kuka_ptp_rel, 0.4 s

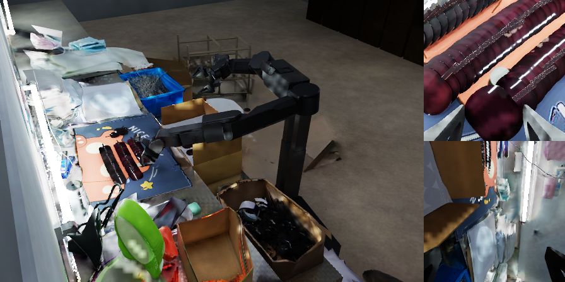R joints -49 62 34 -141 -27 31 80, 374 -238 237, 93 2 -37, 37 -1 93, 99. L joints 83 -6 -102 25 102 -14 -46, 717 55 53, 42 -38 -82, -53 -84 11, 57. Camera 914 1482 1116, -28 -78 -56, -94 34 0

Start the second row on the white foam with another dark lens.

R: GRIP(99.9)
L: PTP_REL {A1 9.53, A2 -9.67, A3 0.68, A4 31.70, A5 2.30, A6 21.82, A7 -2.71}
L: GRIP(54.2)
